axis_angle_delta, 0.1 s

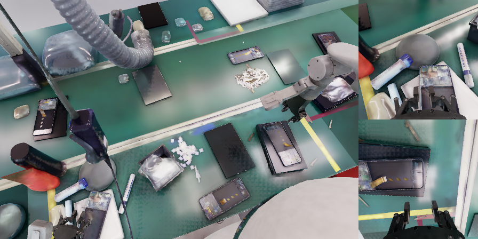R 356 -394 118, 0 -4 -100, 100 -5 0, 38. L 275 378 70, 74 -38 -56, -45 -89 0, 18. Camera 131 100 789, 44 -15 -89, -33 -94 0

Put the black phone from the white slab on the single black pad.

right position: 0.0 0.0 0.0; gripper: 3.9
left position: -0.1 0.3 -1.0; rotation: -0.74 -0.02 -0.67 0.6; gripper: 1.7
